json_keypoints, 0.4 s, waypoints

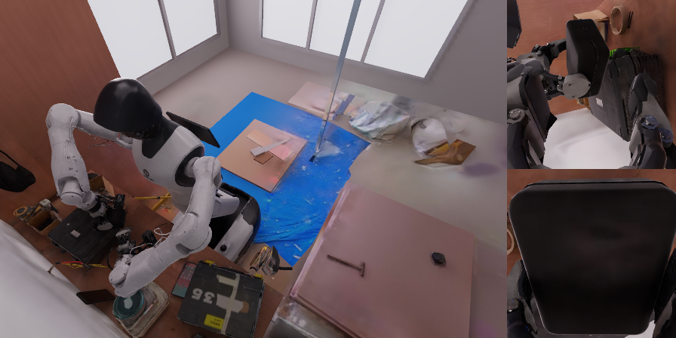R 332 -138 203, -12 15 -98, 72 69 2, 105. L 351 39 248, -55 -76 -35, 13 33 -93, 65. Camera 473 769 1278, -55 -34 -76, -53 85 0
{"right": {"points": [346.0, -155.7, 320.9, 286.8, -181.2, 202.0, 377.0, -94.9, 204.1]}, "left": {"points": [416.3, 130.2, 289.7, 356.1, 52.9, 208.5, 344.9, 24.8, 288.0]}}

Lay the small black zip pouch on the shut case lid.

{"right": {"points": [424.1, -254.9, 312.4, 380.9, -269.0, 193.7, 438.7, -208.7, 194.9]}, "left": {"points": [416.1, 130.3, 289.7, 356.0, 53.1, 208.0, 344.8, 24.7, 288.2]}}
